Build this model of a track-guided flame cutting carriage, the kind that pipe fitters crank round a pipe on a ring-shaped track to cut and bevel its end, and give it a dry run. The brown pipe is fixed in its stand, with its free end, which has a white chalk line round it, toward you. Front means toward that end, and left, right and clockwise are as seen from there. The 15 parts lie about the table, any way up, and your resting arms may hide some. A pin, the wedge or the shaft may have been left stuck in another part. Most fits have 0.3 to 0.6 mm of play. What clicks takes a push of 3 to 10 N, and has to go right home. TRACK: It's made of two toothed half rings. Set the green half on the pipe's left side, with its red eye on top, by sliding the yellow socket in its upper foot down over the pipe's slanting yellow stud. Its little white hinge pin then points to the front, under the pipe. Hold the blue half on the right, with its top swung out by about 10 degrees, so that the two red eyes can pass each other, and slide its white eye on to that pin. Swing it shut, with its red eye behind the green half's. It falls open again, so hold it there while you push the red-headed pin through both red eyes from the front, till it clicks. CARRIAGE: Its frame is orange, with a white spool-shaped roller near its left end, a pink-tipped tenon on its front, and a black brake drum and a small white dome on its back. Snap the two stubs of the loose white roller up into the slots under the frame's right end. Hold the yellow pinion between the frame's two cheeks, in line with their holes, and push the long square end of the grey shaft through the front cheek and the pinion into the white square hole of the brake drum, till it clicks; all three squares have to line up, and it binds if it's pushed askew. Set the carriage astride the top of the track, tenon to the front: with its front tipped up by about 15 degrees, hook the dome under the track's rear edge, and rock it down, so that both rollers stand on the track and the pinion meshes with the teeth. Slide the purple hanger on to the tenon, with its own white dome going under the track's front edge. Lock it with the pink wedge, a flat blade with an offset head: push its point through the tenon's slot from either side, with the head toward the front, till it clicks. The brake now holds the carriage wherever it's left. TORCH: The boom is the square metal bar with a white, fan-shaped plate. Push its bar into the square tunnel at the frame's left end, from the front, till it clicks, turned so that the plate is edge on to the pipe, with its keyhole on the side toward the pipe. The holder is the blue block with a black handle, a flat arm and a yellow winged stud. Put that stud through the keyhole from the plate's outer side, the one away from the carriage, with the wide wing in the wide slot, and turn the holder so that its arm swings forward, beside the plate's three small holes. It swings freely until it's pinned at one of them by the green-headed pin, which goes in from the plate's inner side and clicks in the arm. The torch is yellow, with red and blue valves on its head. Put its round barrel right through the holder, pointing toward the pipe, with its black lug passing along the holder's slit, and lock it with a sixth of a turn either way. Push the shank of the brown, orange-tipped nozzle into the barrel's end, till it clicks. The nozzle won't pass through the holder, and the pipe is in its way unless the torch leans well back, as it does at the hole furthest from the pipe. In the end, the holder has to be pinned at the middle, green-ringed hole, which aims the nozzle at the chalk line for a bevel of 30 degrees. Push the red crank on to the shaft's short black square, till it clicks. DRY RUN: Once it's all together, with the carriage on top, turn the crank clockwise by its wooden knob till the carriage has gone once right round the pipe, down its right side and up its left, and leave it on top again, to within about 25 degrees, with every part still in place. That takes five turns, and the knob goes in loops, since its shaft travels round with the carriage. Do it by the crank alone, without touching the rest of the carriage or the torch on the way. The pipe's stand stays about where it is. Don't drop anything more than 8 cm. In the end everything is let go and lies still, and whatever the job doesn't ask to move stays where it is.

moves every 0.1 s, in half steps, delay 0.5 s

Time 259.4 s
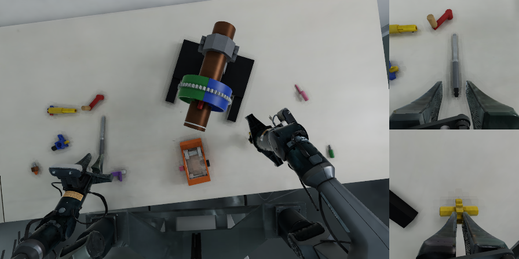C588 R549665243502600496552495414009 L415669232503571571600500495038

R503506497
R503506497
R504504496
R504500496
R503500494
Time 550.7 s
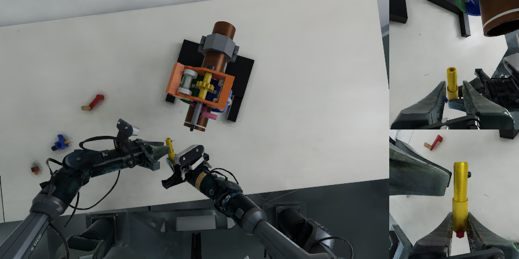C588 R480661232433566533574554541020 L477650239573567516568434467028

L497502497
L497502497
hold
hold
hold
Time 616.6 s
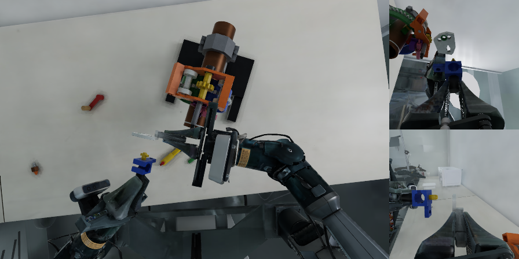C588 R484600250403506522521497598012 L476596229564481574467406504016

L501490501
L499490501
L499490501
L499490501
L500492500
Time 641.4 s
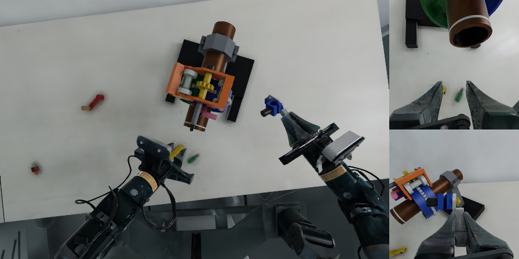C588 R556621262451527583587525543012 L488644239542578546589476460038

R565466520506526503490 L504546476513520504500
R576458523507530504490 L506554469514524506500
R558470516506524503490 L506542475508518503500
R559470511507524504490 L506538472508520503500
R566466510507526504490 L503540466510522504500
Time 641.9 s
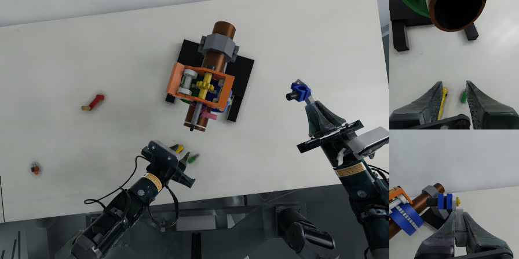C588 R567615267465524591592525529012 L489652237545576547583484447038

R579456511508530503490 L503548458513526504500
R558468507506522503490 L501538467510520504500
R559466503506524506490 L500534466508520503500
R565462500507526507490 L497532460511522503500
R576452500510530507490 L496538450513526504500
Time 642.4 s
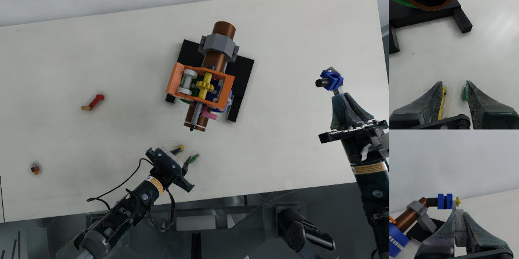C588 R580608271481518597596526513012 L490659233549573548576492435038

R558466499507522504490 L497530460508522503500
R558466496508522506490 L499518476504512501500
R565462492508526508490 L497510486
R576452489510530510490 L496510490
R557464492507522507490 L494512489
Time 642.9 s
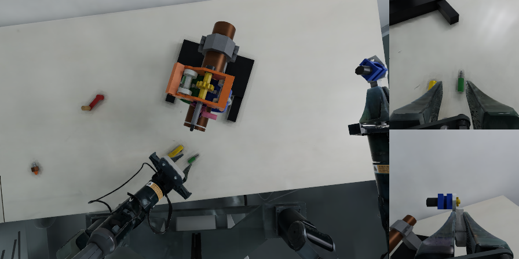C588 R593600272498512599596529498012 L491665227555570546565498424038

R555464487507522507490 L494512489
R559460483508524508490 L496508490
R571450477513528510490 L497504494
R551464483510520507490
R551464480508520508490
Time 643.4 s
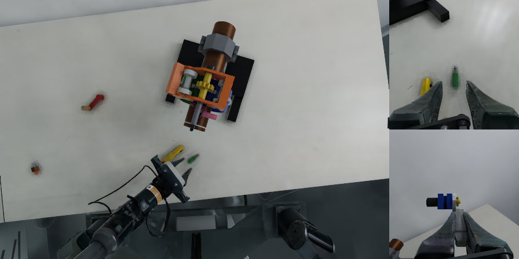C588 R606592271515506599593534484012 L491667225557569544560501420038

R557458475510522510490
R565450469513528510490
R567446465516528513490
R565448460516528513490
R559452460514524511490
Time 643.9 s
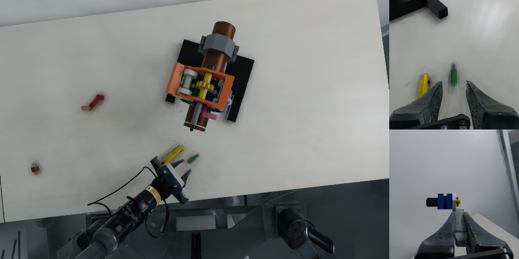C588 R616584268529501596588540473012 L490668224557569543560501420038

R542466472510518510490
R534470475508514508490
R527474476507514507490
R527476476507512507490
R524480479506510506490
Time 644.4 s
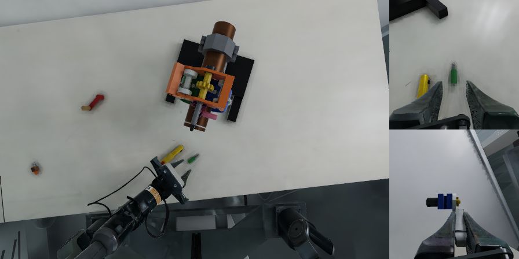C588 R629573261547495588577551462012 L490668224557569543560501420038

R520482483504508504490
R514486486503508503490
R513488487503508500490
R514488486503506500490
R513486487503506500490
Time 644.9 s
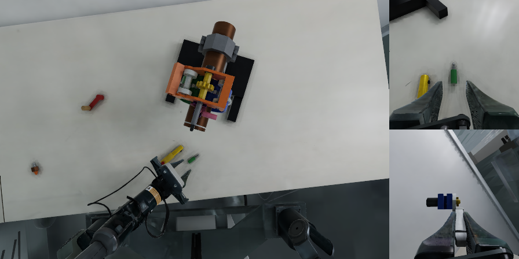C588 R635567256556492583569559459012 L490668224557569543560501420038

R511488489
R507492493
R506496494
R503498497
R503498497
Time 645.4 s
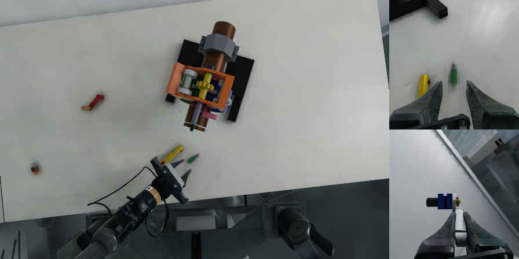C588 R638565254560491580565563458012 L490668224557569543560501420038

R503498497
R503498497
hold
hold
hold
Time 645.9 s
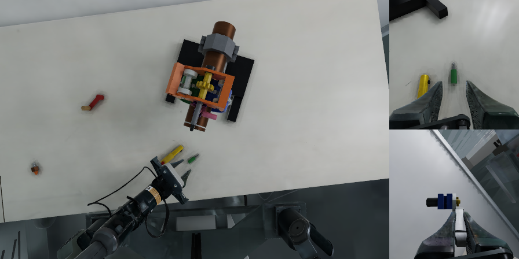C588 R639564253560491579564564458012 L490668224557569543560501420038

hold
hold
R516480482507508507490
R530462462517516514490
R533456456520518517490
R533452451524518521490
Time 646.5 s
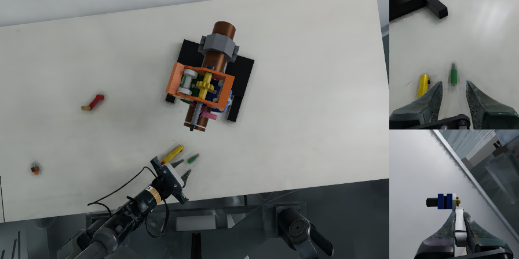C588 R639564253561491579565563457012 L490668224557569543560501420038

R533452445525518523490
R527462453523514520490
R520458452527512524490
R517454446531512528490
R511466460524508524490
R504466462525504525490
